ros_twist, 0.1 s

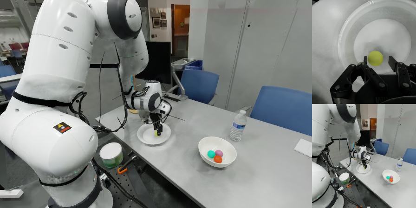R 435 265 37, 1 0 -100, 19 98 1, 57. Camera 92 -326 625, 44 75 -49, 84 -54 -6

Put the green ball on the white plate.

twist: {linear: {x: 0.028, y: -0.062, z: 0.122}, angular: {x: 0.02, y: 0.01, z: -0.19}}
gripper: {position: 0.057}
